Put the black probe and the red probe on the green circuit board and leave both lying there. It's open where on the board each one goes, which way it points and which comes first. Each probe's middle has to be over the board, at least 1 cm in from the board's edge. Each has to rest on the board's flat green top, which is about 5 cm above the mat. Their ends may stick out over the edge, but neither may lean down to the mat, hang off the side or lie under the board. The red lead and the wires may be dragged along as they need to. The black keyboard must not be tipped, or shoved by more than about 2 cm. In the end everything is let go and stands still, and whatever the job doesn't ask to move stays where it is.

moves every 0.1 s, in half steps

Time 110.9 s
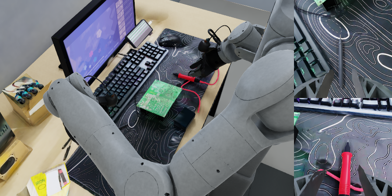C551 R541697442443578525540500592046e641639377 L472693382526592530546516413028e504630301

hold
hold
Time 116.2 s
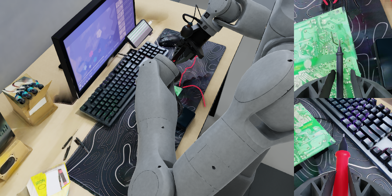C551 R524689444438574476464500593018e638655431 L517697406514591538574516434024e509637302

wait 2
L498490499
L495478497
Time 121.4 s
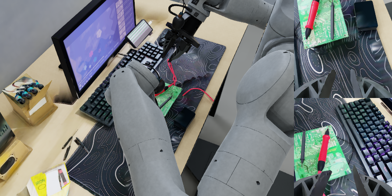C551 R517675435448575458437500578033e625652453 L503674377514591538574516435024e515613276

hold
hold
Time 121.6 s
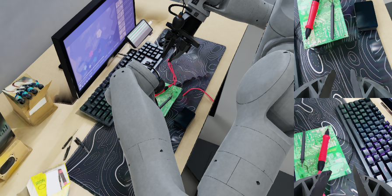C551 R517675435448575458437500578033e625652453 L503674377514591538574516435024e515613276

hold
hold
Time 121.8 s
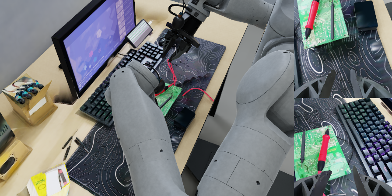C551 R517675435448575458437500578033e625652453 L503674377514591538574516435024e515613276

hold
hold
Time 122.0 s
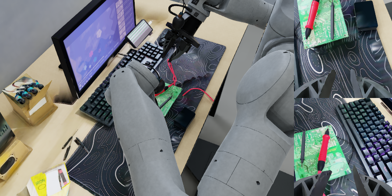C551 R517675435448575458437500578033e625652453 L503674377514591538574516435024e515613276

done
